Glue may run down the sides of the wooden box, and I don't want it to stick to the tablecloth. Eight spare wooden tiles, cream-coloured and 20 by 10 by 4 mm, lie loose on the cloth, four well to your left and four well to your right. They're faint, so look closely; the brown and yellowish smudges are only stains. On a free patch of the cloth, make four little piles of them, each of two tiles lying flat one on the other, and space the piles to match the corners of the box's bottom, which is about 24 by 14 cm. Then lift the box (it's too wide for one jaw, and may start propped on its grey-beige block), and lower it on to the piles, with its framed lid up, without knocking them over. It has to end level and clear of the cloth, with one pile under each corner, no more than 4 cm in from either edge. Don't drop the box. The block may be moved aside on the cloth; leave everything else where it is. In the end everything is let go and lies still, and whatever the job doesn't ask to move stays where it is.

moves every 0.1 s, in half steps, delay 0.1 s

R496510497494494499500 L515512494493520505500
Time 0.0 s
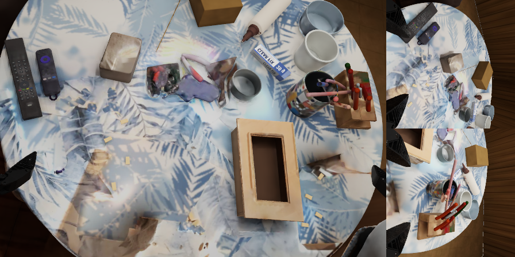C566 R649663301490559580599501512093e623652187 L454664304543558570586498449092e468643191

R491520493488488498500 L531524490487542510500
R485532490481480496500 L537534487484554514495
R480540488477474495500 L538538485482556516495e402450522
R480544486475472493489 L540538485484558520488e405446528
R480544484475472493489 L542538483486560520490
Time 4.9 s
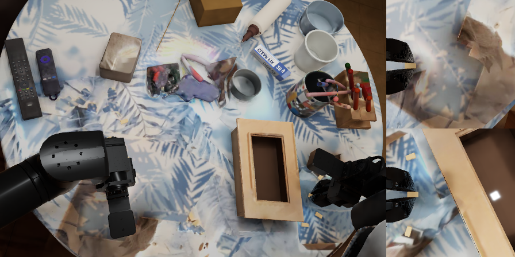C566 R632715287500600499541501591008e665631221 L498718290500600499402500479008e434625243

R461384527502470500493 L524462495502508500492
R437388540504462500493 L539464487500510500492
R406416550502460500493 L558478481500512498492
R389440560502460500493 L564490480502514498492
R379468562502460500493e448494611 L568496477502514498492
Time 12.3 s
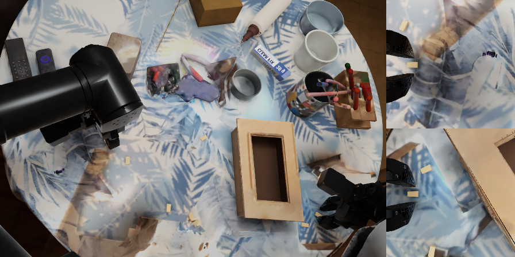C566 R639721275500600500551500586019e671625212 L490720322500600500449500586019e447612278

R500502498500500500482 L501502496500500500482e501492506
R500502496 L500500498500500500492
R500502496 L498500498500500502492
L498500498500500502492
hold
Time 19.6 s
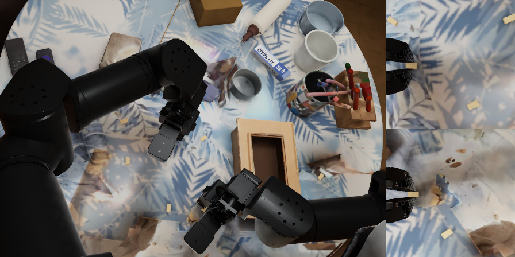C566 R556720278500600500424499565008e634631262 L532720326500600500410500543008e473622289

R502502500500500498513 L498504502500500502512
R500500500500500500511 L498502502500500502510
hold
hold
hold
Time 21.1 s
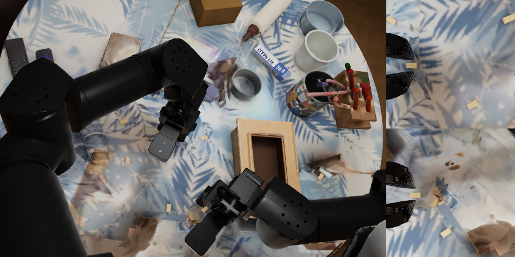C566 R557715277500600500424500565020e636629262 L532719326499600500410500543019e473621289

R524386515 L489474495502492498500
R543386519 L480474488500486500500
R578416530 L469482480500482500500
R601444536 L467488476500482500500
R622476539e603436451 L460496471500480500500
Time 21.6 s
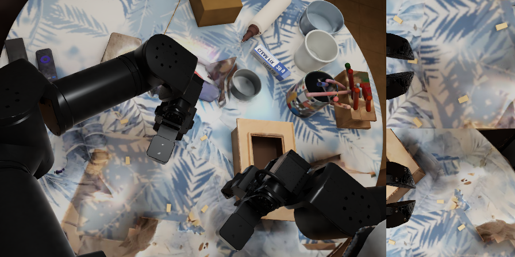C566 R571691281500600500423500564020e651616261 L527713323500600500405500532019e464620285

R622490541e593440440 L460498471500480498500
R628496540500504498505 L458502467500480500506
R630498540500506498505 L458500469500478500506
R629498544502504498506 L462502467498478500507
R628500542 L458502469498480500500
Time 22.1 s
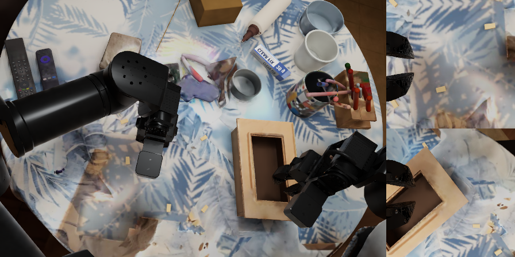C566 R599690289499600499423500564024e670604247 L518712317500600500401500516024e452620278

R628506542 L460502471500480500500
R630512542 L460500471500480500500
R628526538500506500500e517494460 L468502472498484500500
R626536539500506498500e509504473 L471504477498486500500e474500469
R609564531 L478504483500488500500e480502472
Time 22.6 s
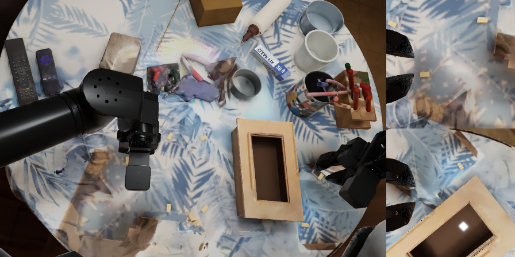C566 R632694300500600500424500565027e677598236 L508713310500600500400500499027e443618269

R592584527 L480504484500490500500
R554590509 L486506488500492500500
R524584501 L489508491500494500500
R501562496 L493508495
R501544496 L496508497
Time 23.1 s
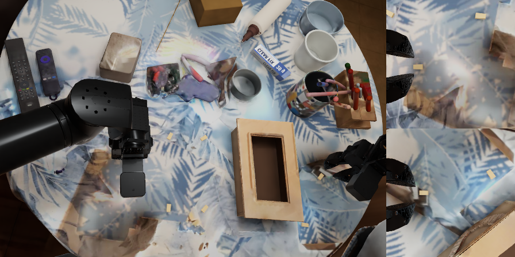C566 R645713303500600500425500566027e675603238 L505714308500600500400500493027e440618266

R500522498 L498506498
R498510496 L498504498
hold
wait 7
R500512498500502500500 L500512498
R499524494500504500500 L502524498
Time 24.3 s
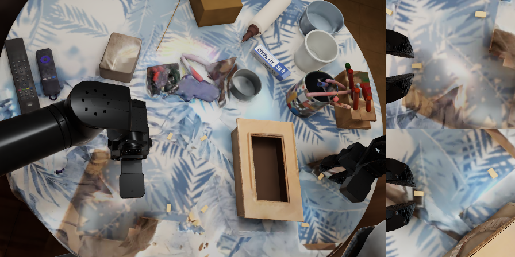C566 R645716303500600500425500566027e674605239 L504716308500600500400500493027e440618265

R499528492 L501526496
R501524494 L501522496
R502516500 L502516498
R502512500 L502512498
R500506500500500500474 L502506500500498500473
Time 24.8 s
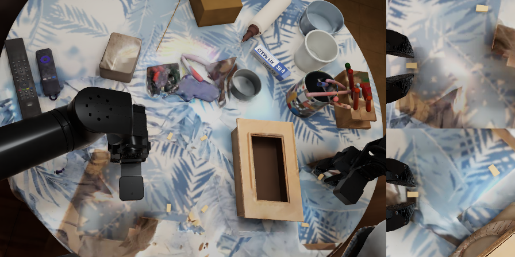C566 R644721302500600500426500567027e673607240 L505720307500600500400500493027e441620265

R500502500500500500474 L500502500500498500473
R502500500500502500482 L502500498500500500481
R502500500500502500493 L500500498500500500492
R502500500500500500493 L500500498500500500492
R502500500500500500493 L500500500500500500492
